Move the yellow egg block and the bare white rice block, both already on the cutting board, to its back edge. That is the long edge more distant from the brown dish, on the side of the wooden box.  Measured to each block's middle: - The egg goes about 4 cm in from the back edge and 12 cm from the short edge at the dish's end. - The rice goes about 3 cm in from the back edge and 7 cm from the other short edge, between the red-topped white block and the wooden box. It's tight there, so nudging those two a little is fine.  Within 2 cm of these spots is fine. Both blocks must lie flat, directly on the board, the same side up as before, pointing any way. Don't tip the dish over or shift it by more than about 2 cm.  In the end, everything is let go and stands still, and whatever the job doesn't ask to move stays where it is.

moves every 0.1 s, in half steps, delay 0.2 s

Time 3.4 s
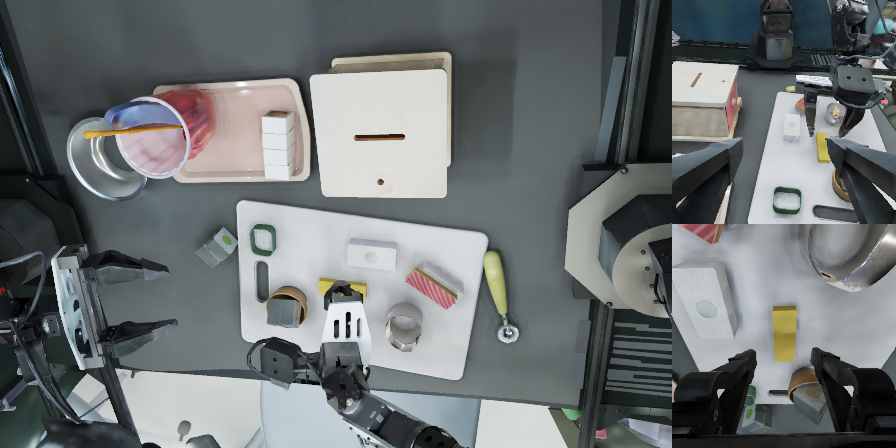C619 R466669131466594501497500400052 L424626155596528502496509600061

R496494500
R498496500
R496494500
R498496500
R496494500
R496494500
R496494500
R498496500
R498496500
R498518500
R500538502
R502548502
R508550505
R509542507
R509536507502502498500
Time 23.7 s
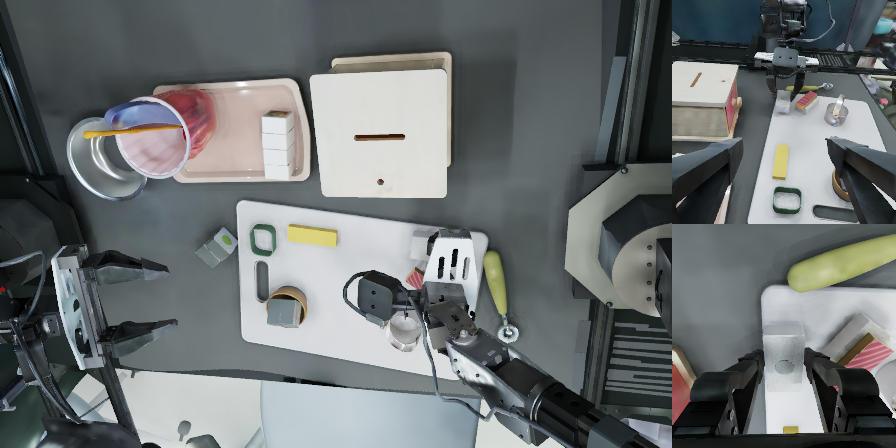C619 R502676154481598500497500400036 L424626155596528502496509600061

R504506500500502500509
R506504500500500498506
R506504500
R506504500
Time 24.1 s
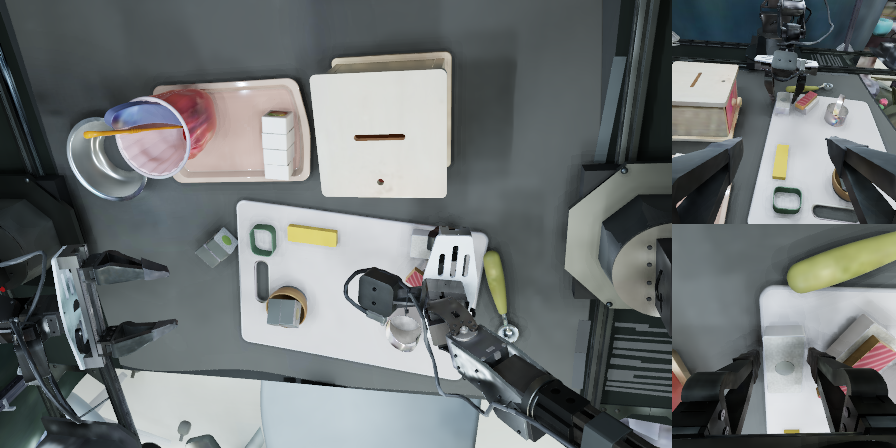C619 R502676154480598500496500400045 L424626155596528502496509600061

R506502500
R504474498
R502448494
R501420482
R498404470
R499410468
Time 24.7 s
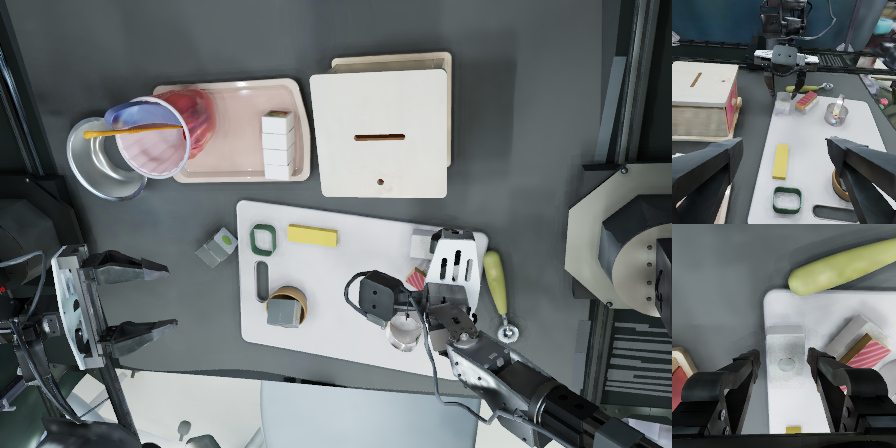C619 R503670154482598501495500400045 L424626155596528502496509600061

R498420474
R497448484
R497472490
R495486492
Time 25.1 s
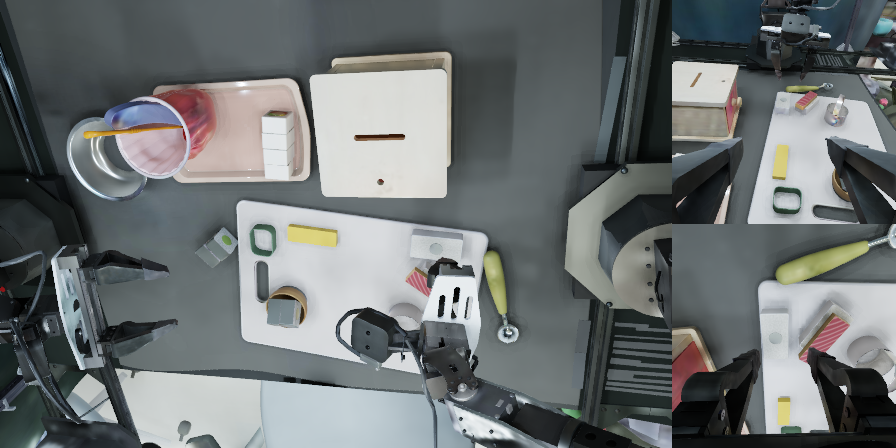C619 R503658151482598501496501400045 L424626155596528502496509600061

R495490492
R495490492
R495490492
R494490494
R496492494
R494490494
R494492494
R494492494
R497492492
R494492494
R496492494
R494492494
R494492494
R496492494
R494492494
R494492494
R494492494
R494492494
R494492494
R496492494
R498494496
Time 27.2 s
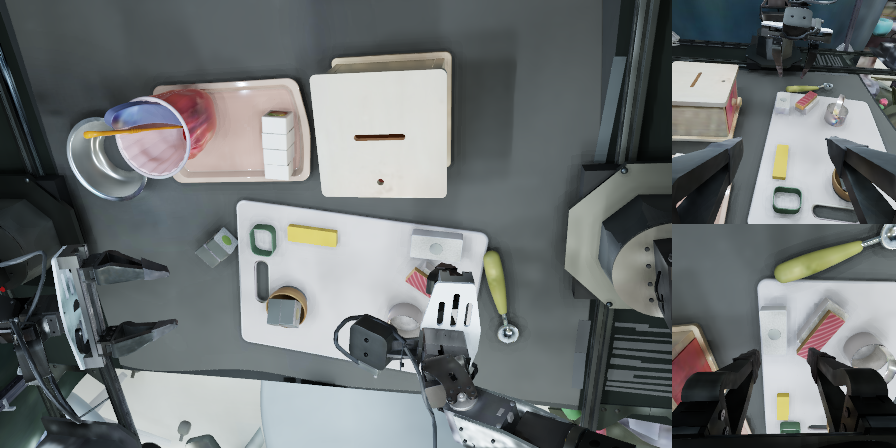C619 R503657150482598501496500400045 L424626155596528502496509600061

hold
hold
hold
hold
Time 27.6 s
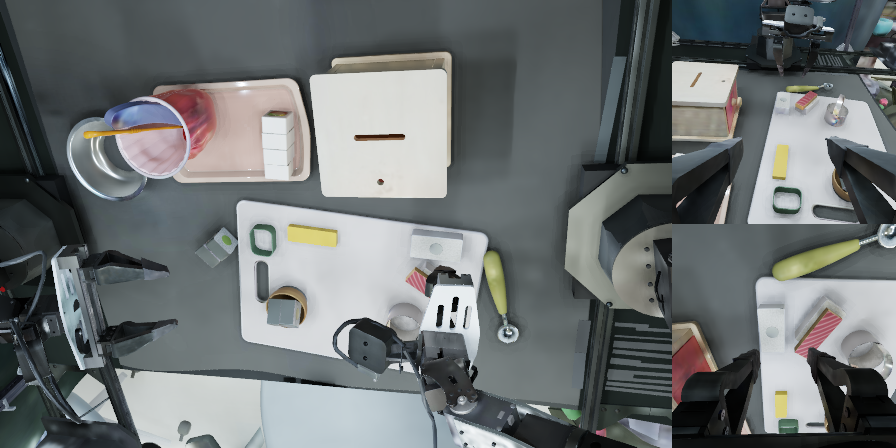C619 R503656150481598501496500400045 L424626155596528502496509600061

hold
hold
hold
hold
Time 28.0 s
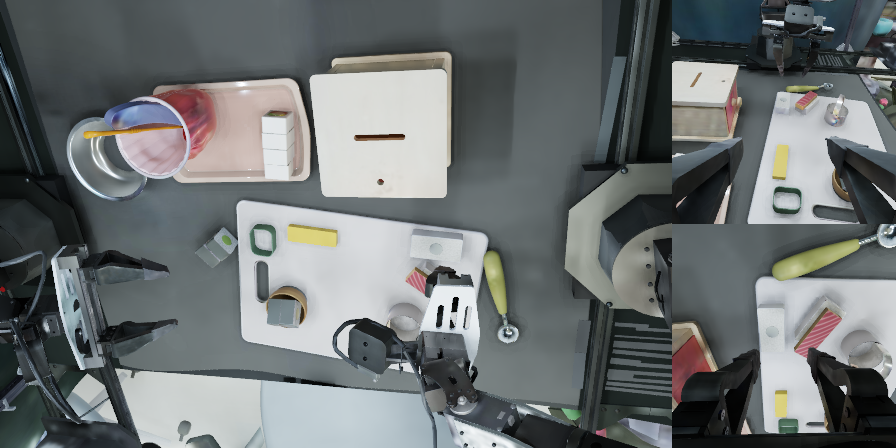C619 R503656150481598501496500400045 L424626155596528502496509600061

hold
hold
hold
hold
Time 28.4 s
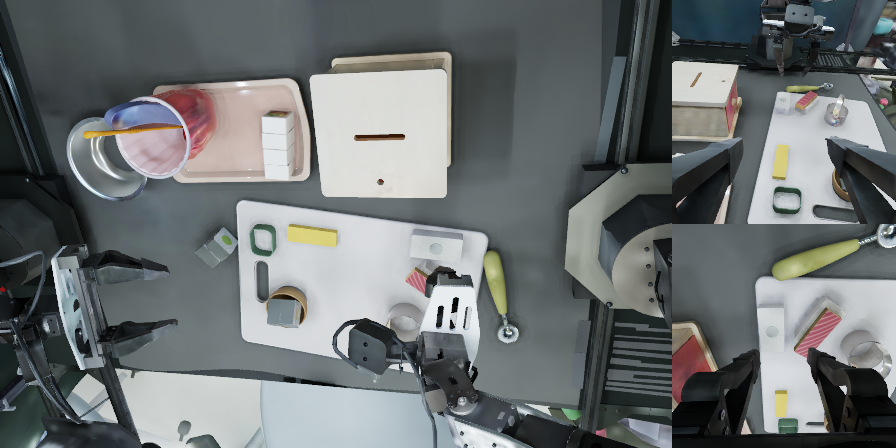C619 R503656150481598501496500400045 L424626155596528502496509600061

hold
hold
hold
hold
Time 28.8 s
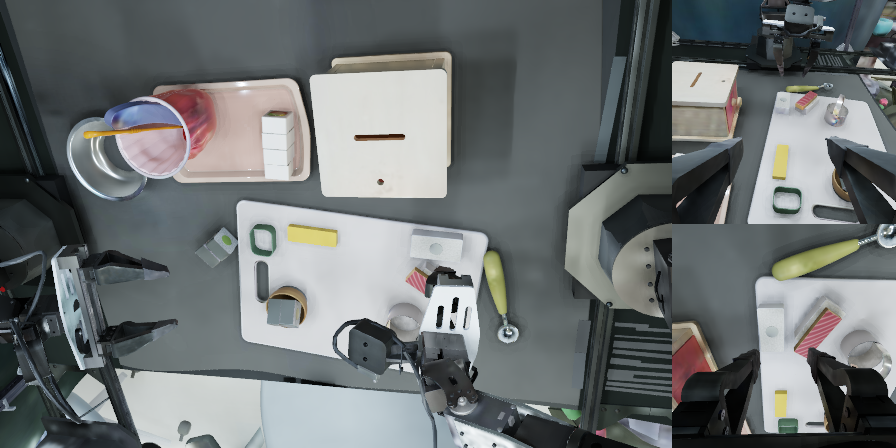C619 R503656150481598501496500400045 L424626155596528502496509600061

done
